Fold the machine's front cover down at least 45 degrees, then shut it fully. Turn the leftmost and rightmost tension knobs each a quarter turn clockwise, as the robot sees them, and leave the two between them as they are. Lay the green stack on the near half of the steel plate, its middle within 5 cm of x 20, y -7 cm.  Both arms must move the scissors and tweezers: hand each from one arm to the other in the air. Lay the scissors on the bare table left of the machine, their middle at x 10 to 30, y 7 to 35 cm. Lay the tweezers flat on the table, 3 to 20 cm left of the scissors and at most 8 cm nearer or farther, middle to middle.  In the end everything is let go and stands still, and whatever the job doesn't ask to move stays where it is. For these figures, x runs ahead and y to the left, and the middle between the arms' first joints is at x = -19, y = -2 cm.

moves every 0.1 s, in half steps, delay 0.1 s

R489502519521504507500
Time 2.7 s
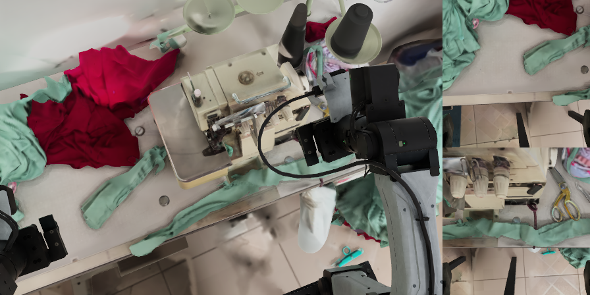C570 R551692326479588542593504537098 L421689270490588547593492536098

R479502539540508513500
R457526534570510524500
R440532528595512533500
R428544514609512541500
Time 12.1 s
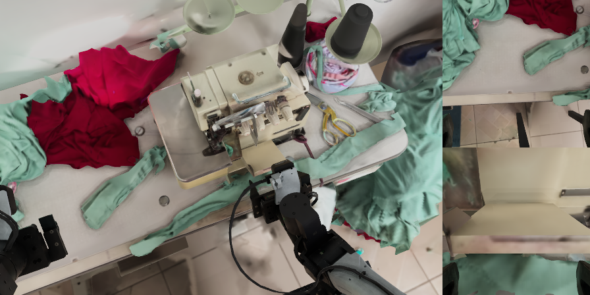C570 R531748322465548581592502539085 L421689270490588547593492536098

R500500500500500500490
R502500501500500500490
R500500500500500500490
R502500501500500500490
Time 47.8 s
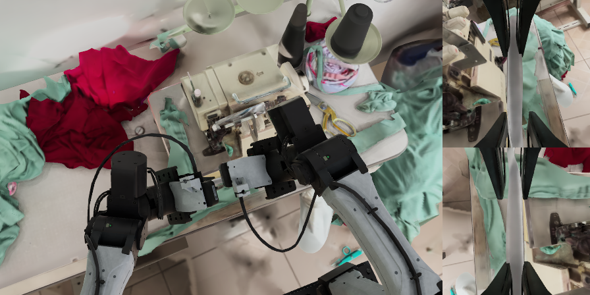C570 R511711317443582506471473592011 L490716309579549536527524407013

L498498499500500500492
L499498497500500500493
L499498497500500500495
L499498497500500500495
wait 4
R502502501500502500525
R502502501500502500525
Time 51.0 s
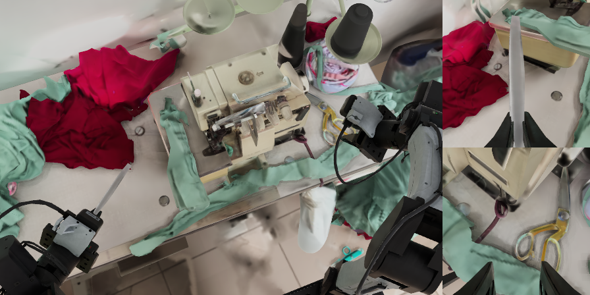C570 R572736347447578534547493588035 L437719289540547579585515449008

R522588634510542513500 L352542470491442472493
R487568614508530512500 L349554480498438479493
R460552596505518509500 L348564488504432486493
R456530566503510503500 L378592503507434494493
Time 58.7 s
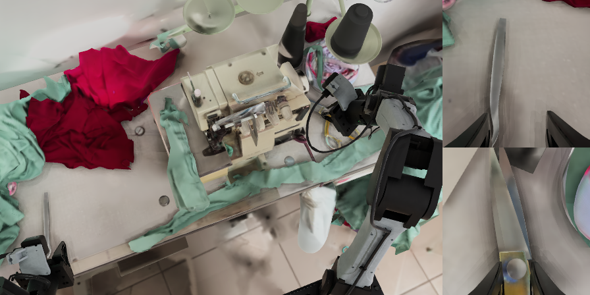C570 R569765369450580534566508575021 L407762275493558581596484521043

R518432508511502496490 L464432528519504526500
R512432516514502497490 L464434528519506526500
R508432521516502498490 L463432530520506529500
R507434523518502499490 L462432531520506529500
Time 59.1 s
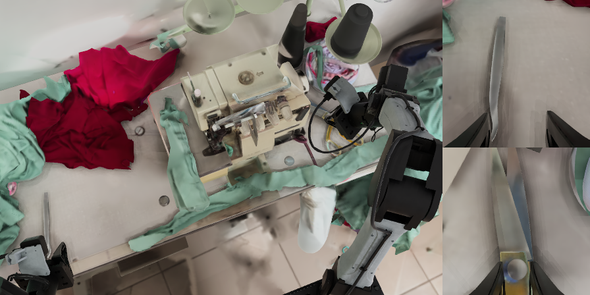C570 R570765366452582531566511574021 L408762275493559580596482521043

R507432525518502499490 L462430531522506529500
R506432527520502500490 L465436530521504527500
R506436527519502502490 L475452522517504521500
R501444527519502502490 L486470516511504514500
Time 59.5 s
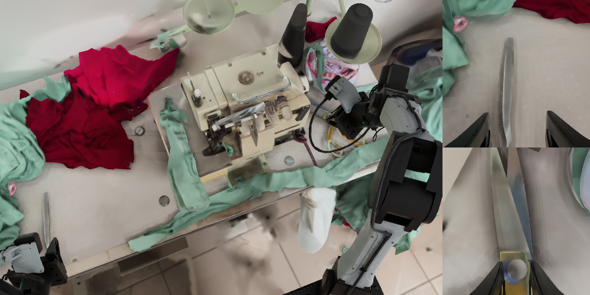C570 R571762366453583531566509574021 L404757277489554583597489520043

R498462519514500504490 L493482510508504508500
R493484510507500505490 L498488505
R493498506 L498494504
R494502504
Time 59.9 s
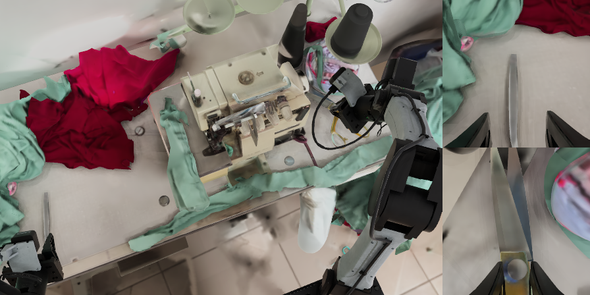C570 R572756368454581537567504574021 L402754279488550586598493517043

R496502505
R497504503
R499504502
R500506500
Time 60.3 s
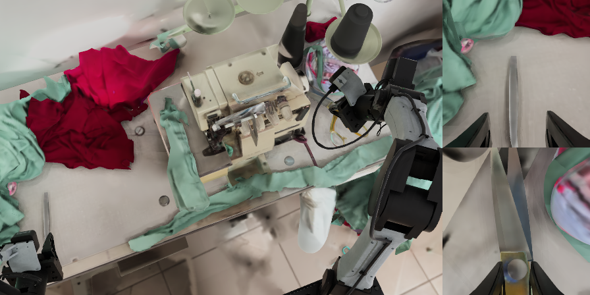C570 R572755369453580538567504574021 L402754279488550586598493517043

R500506500
R500506500
R500506500 L501504498
R501506498 L501504498
R499506497
R499506497
R499506497
R499506497
R499506497
R499506497
R501504498
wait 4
R511498485 L516512498490512498500
R524492471496500498490 L532522501481526494500
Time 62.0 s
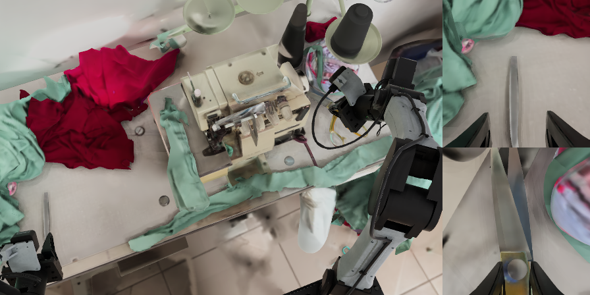C570 R572756369453580538567505574021 L402754279489550586598493517043

R554478436 L551512514474552495500
R578462403494500499490 L568500525469572495500
R574436366495492502490 L591474536474588495500
R558412348498480504490 L615458537478598495500
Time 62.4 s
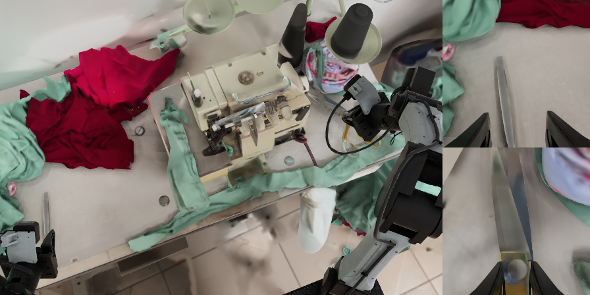C570 R582755361454581536569507572021 L403751283505559581600496497043

R498396346502462505490 L636440533486598492500
R445394347502448510490 L647426529492596492500
R392402363502440510490 L658420523498588490500
R359408379503436512490 L659418522501580492500
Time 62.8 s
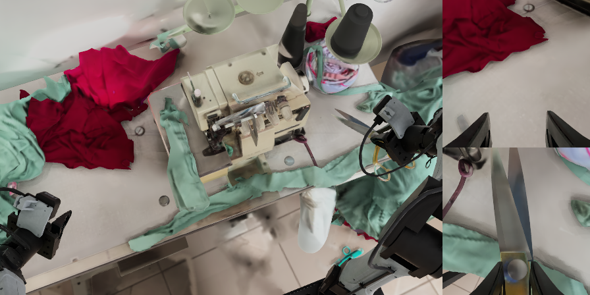C570 R591742346454581536564503577021 L412740294534563570590499457043

R343418396504434511490 L661424516505570493500
R333426407507434510490 L659428515507564494500
R333436413508438508490 L660434513511556496500
R336444417508440506490 L660430513514552497500
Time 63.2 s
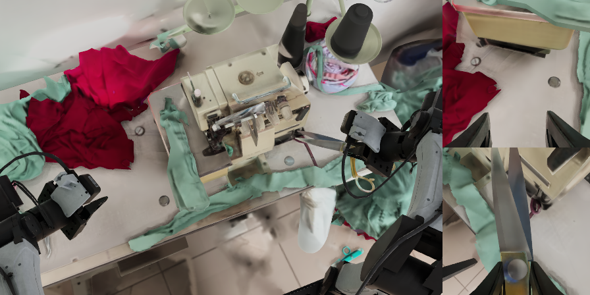C570 R569729335443579524536498593021 L433727303557562554567504426043

R338448422511442505490 L662430508520544500500
R339454429515444505490 L662426503522538499500
R344456434518450508490 L659426496526532496500
R348458442519454511490 L652432492525526493500
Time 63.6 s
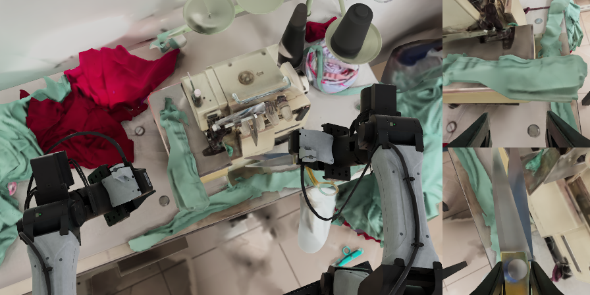C570 R537719326437577508496486599021 L462716308570558541541514410043

R371462455519464513490 L629452485519520491500
R391466465517472512490 L609468480515514491500
R428474475513482510490 L572482486510506493500
R454476480509488508490 L547486492506502496500
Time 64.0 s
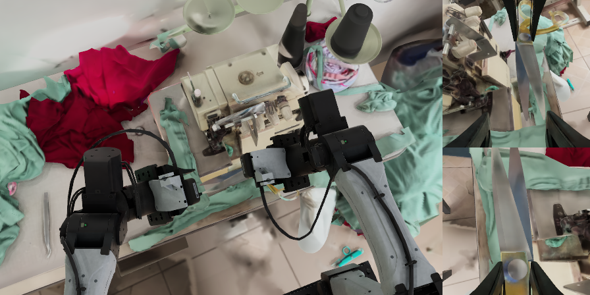C570 R515714318433574499474478594021 L484709306578551536528522407043

R479480489508494506490 L526492505506494496500
R489482491507498505490 L516500514506488496500
R494484493505498504490 L523514517506482496500
R495484491505500504490 L532524523507478494500
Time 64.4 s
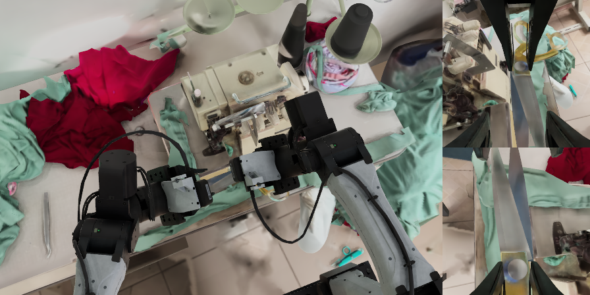C570 R511713318432573498471476593020 L488709307579548538530524407043

R495484491505498504490 L533530519507482494500
R497484492505498504490 L527528518506486496500
R497486492 L515518515505490498500
R498490495 L511514514504494500500
